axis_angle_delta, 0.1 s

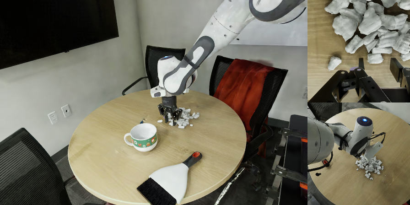R 691 -80 23, -1 2 -100, -100 7 1, 47. Camera 267 577 581, 55 -69 -48, -81 -57 -11

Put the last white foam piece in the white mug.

position: 0.1 0.0 -0.8; rotation: -0.73 -0.19 -0.66 1.5; gripper: 4.7
